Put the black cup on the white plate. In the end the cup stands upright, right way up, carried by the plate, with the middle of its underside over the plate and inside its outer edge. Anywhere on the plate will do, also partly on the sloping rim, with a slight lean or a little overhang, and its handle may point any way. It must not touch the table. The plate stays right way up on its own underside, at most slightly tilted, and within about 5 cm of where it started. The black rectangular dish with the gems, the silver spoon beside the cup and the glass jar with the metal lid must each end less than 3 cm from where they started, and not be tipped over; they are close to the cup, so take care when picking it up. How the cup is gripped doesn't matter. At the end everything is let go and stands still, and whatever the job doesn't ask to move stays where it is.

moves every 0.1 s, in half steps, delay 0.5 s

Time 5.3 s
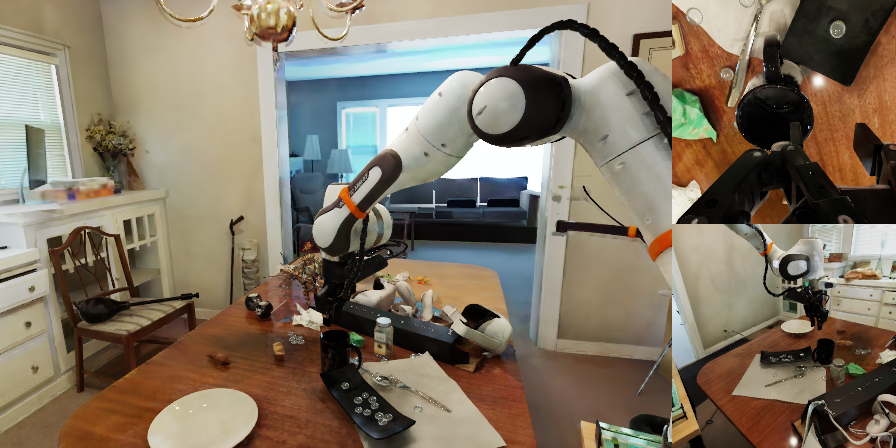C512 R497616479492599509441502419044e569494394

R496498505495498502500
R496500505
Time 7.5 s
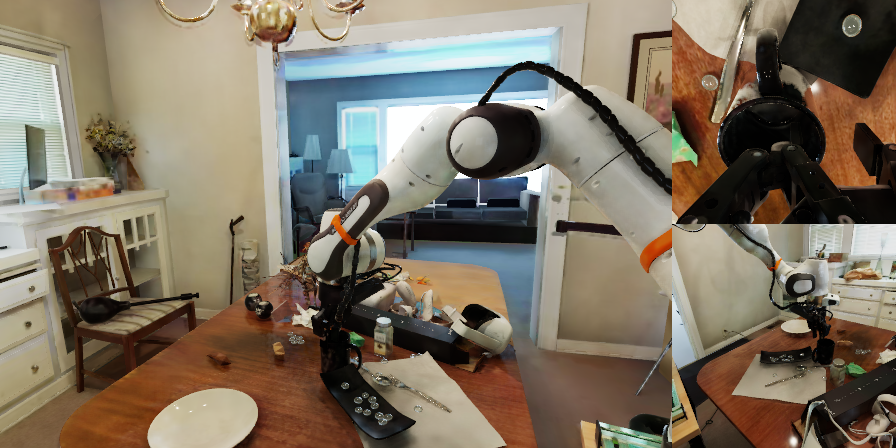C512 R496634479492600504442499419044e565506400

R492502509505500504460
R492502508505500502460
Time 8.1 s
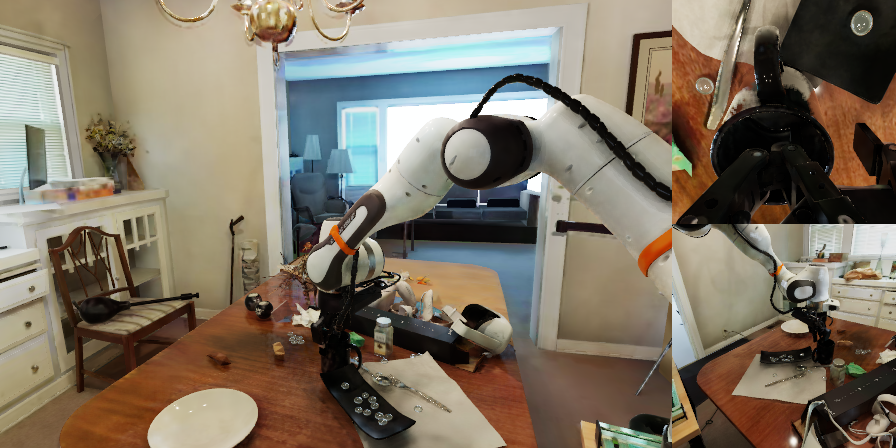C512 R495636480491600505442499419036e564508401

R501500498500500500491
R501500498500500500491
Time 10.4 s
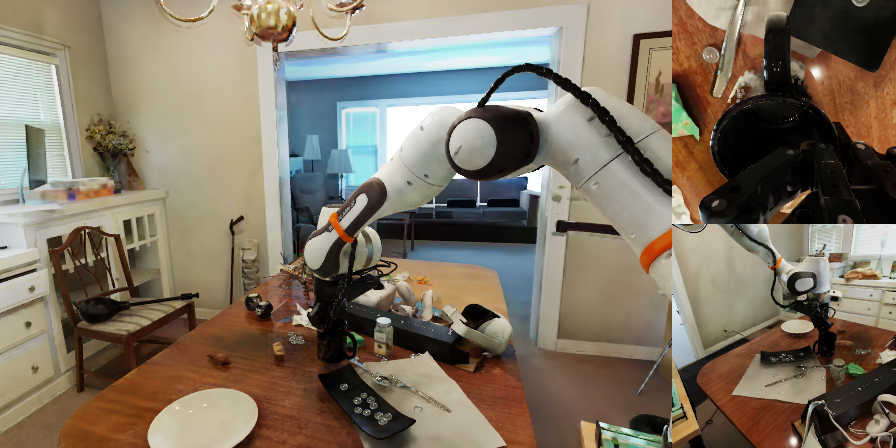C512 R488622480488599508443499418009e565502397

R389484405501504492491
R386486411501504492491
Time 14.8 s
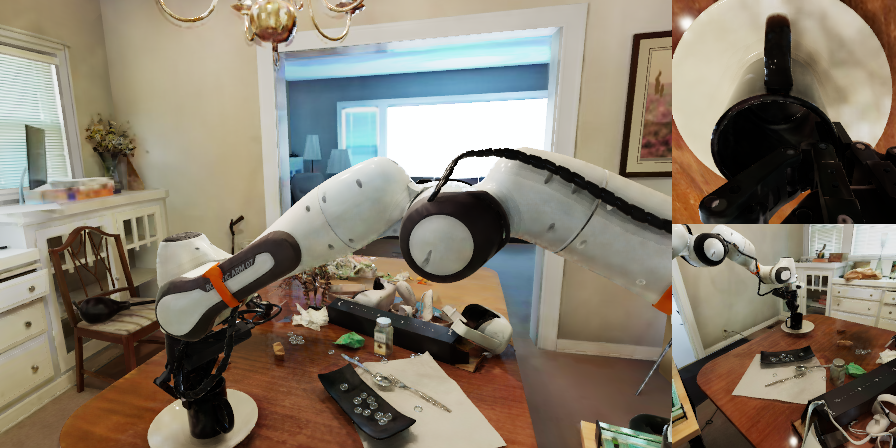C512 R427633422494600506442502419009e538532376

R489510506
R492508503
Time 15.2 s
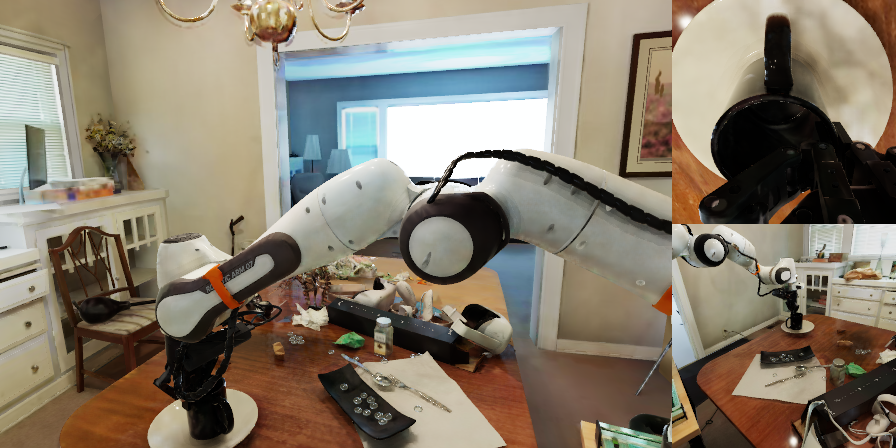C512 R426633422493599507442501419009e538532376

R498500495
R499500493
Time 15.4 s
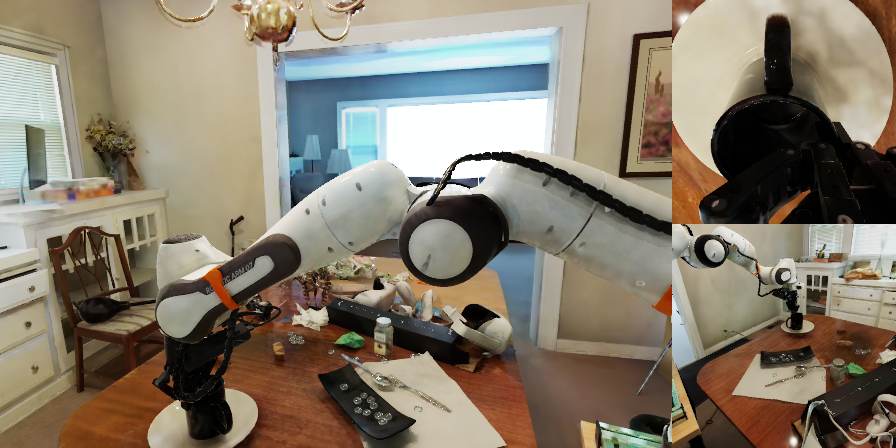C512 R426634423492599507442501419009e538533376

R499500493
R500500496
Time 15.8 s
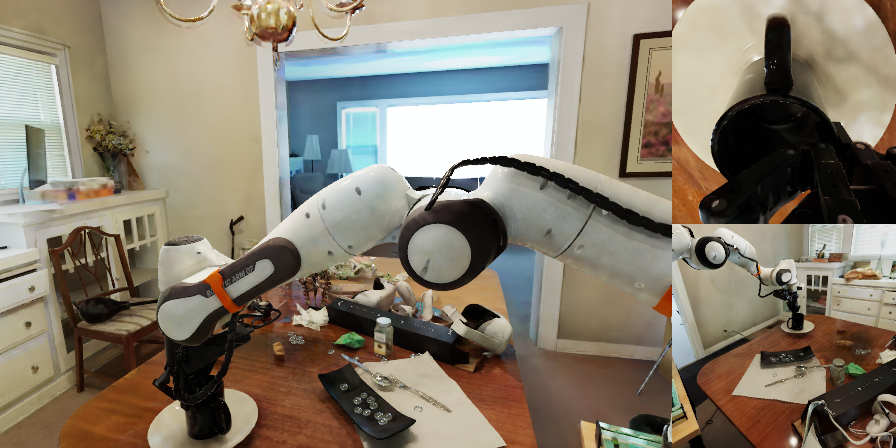C512 R425634423491599507442501419009e538534376

hold
R501500498500498500536
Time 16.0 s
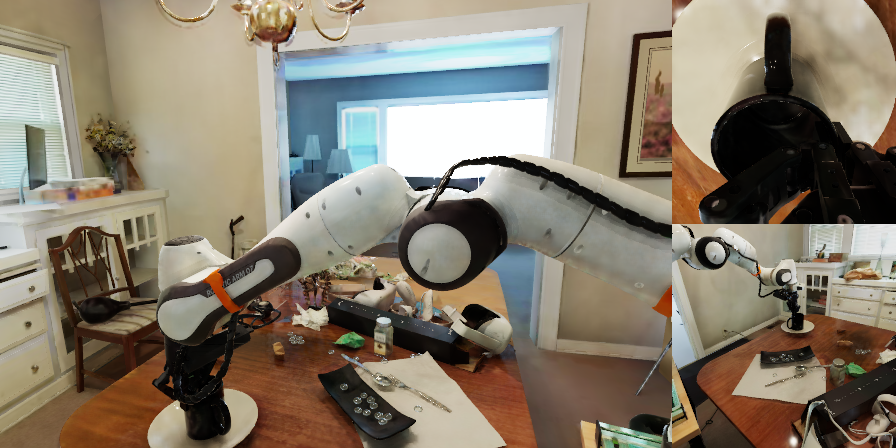C512 R425634423491599507441500419009e538534376

R501498498500498500536
R503494499500498500534
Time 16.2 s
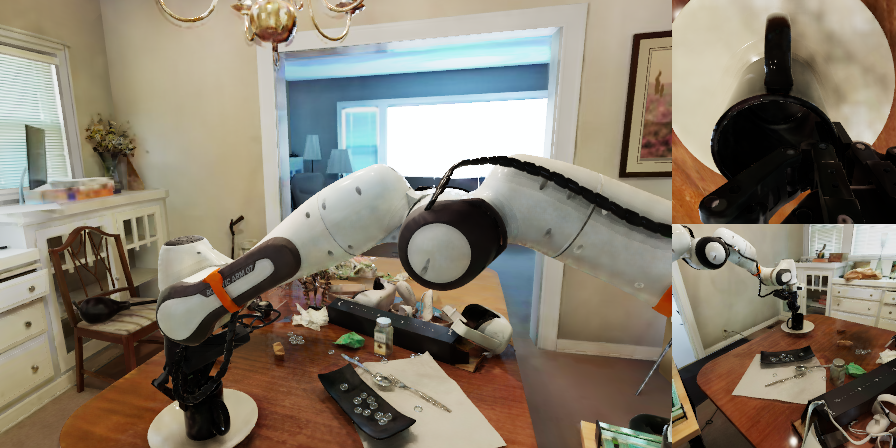C512 R425634423490599507441500419009e538534376

R505490498501498498524
R505460498501500498515
R507428499501500498506
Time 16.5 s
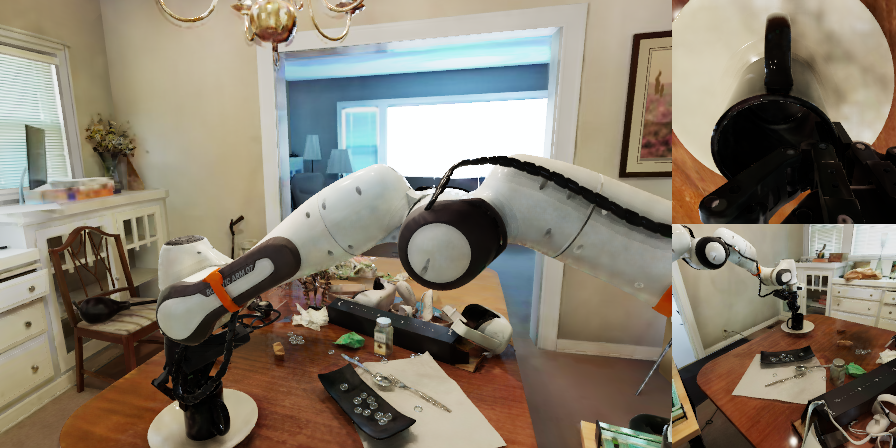C512 R425634423490599507441500419011e538534376

R510392498
R518372495
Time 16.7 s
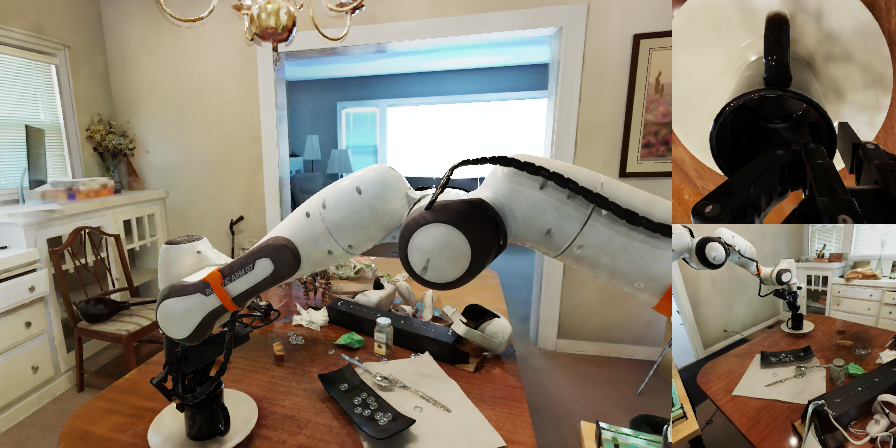C512 R424634423490599507442500419034e538534376

R526404492497500492500
R532446488498500490500
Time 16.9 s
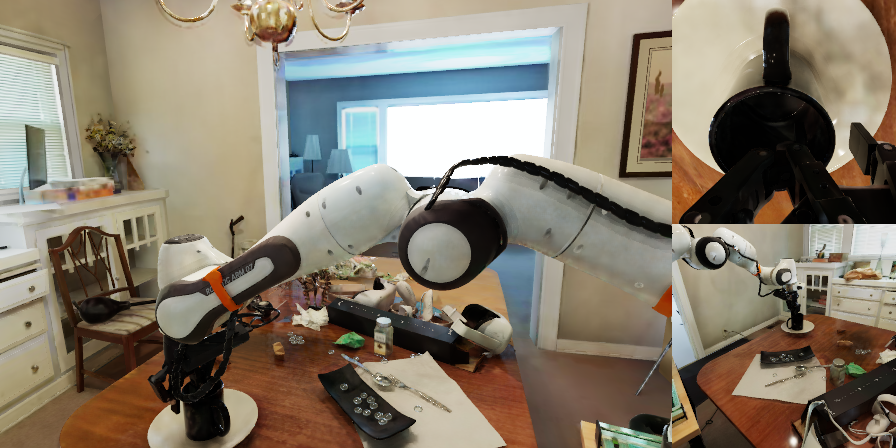C512 R424633423490599507442499418045e538533376

R534486487498500490500
R535510489498500490500
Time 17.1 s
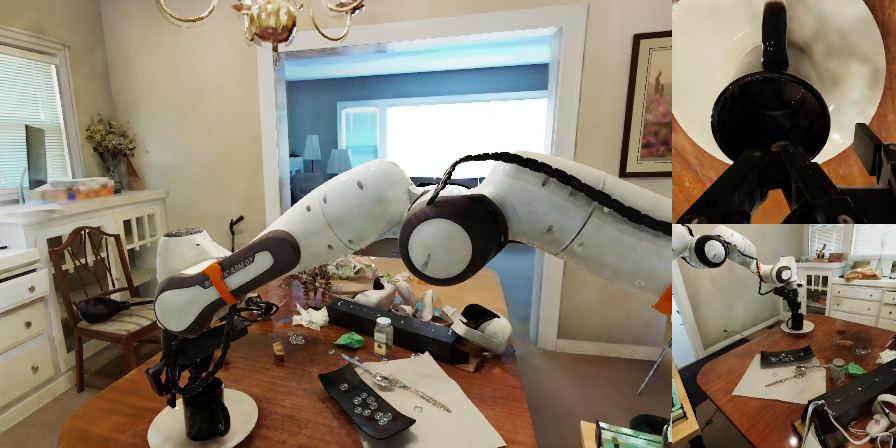C512 R422626424487599508442499418044e539531376

R533514490498500490500
R530508491498500490500
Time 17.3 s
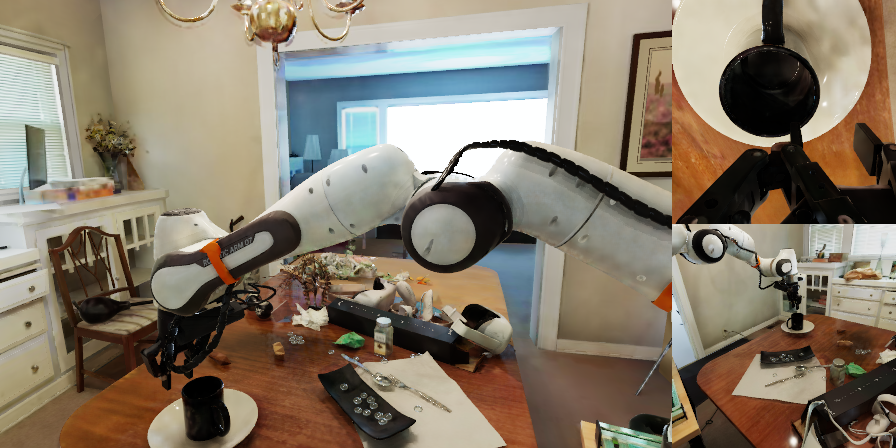C512 R421616424486599508442498418044e539527376

R525502493499500493500
R519496495
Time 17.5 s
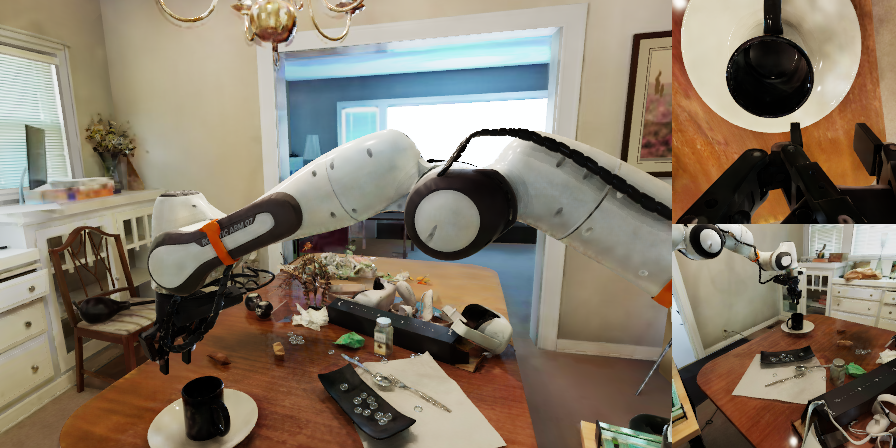C512 R421613424486599508442498418044e540525376

R512496497
R507498499
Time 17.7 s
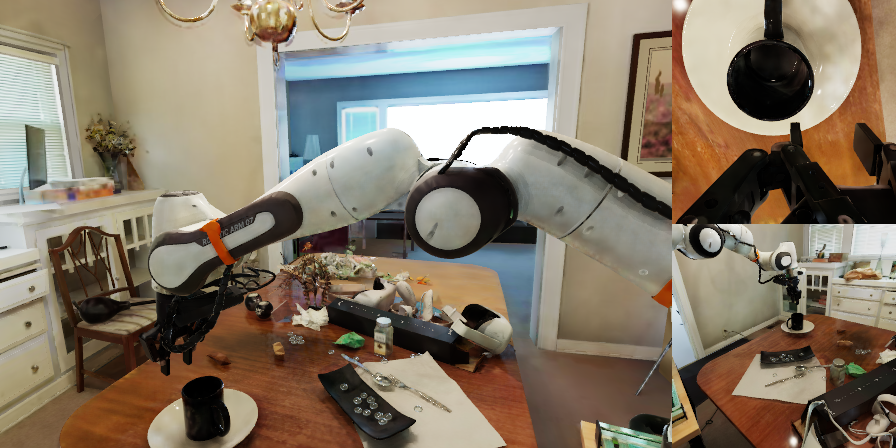C512 R422614423488599507442499418044e540524376

hold
hold
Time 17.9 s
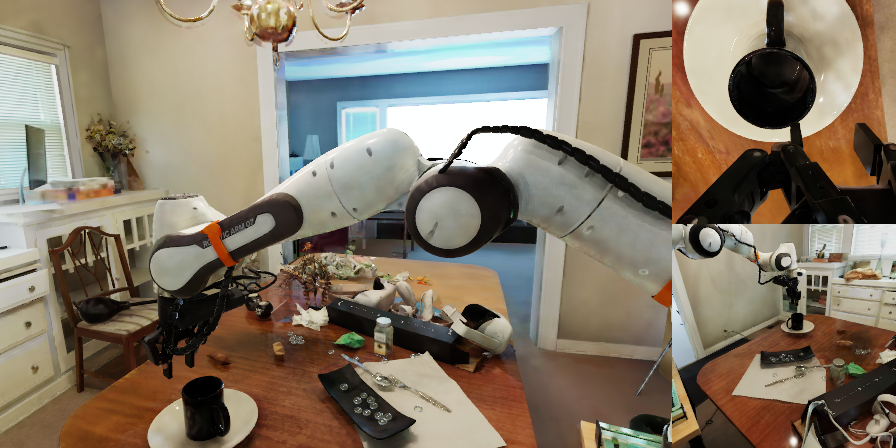C512 R423615423489599507442499418044e540524376

R499504502
R497502501
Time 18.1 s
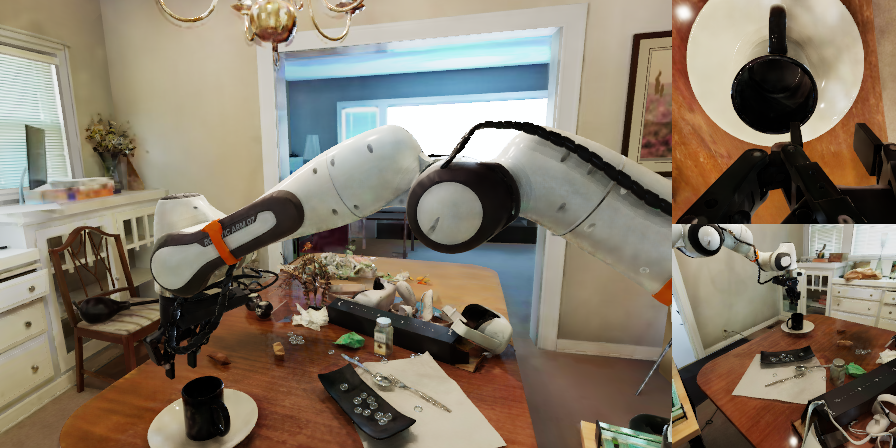C512 R425614422490599506442499418044e541522376

R497500503
R497500503
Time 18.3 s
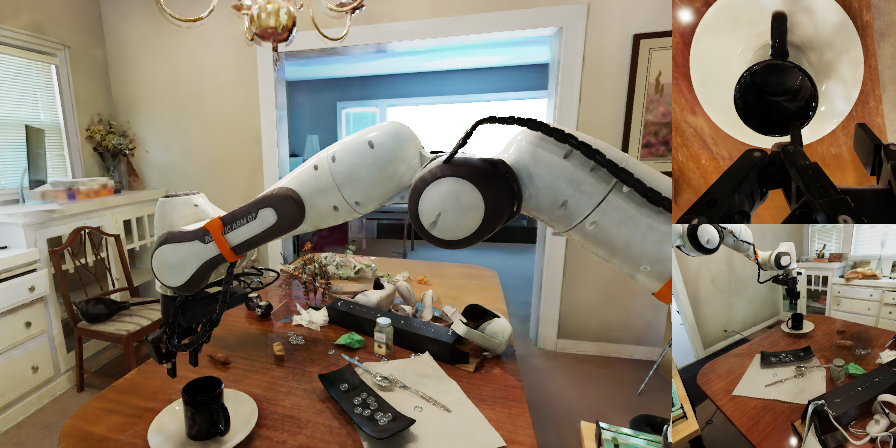C512 R425614422491599506442499418044e541522375

R496500505
R496500505
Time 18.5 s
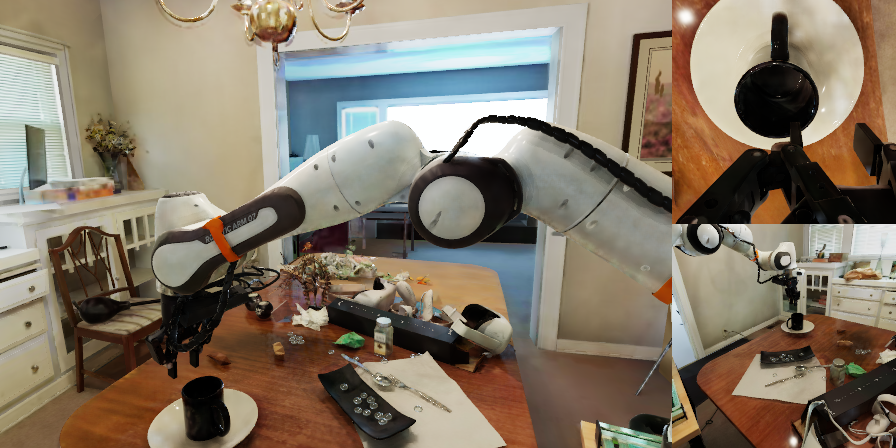C512 R426614422491599506442499418044e541521375

R496500505
R496500505
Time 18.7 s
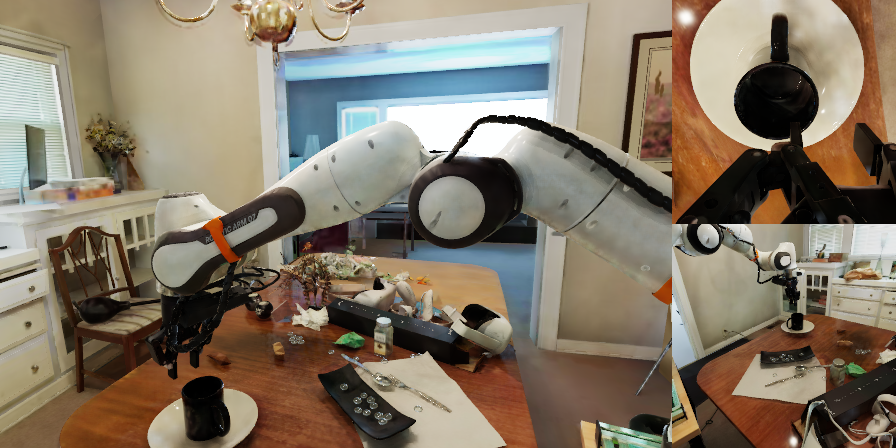C512 R426614422491599506442500418044e541521375

R497500503
R497500503
R497500503
R497500503
R495500502
R495500502
R496500500
hold
R497504501
R497504501
R497504501
R497504501
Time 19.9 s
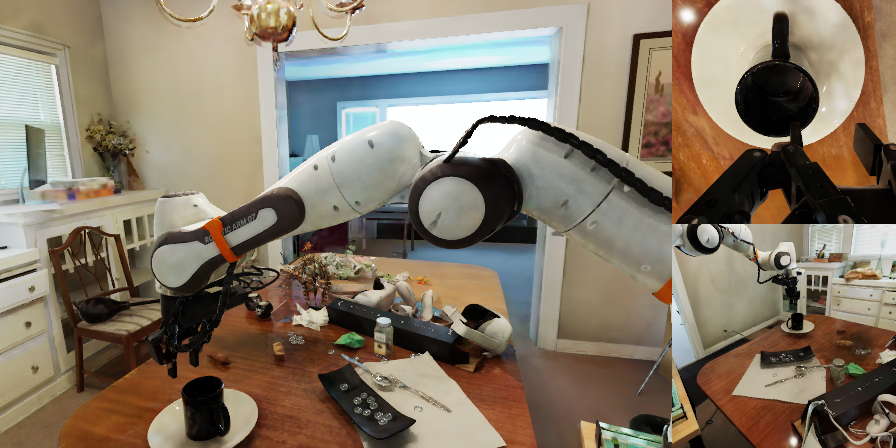C512 R425614422491599507443500418044e541521375

done
